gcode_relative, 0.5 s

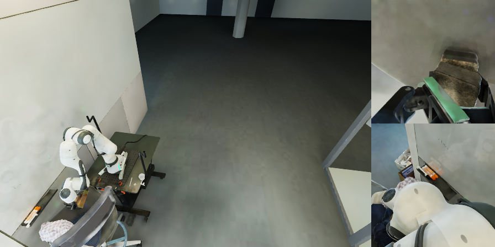R 415 -112 12, -21 -27 -94, 96 14 -25, 52. Camera 980 988 1608, -74 -17 -65, -22 97 0

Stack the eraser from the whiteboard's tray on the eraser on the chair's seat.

G91 G1 X2.4 Y-0.2 Z0.2 A0.0 B-0.2 C0.0 S78.2
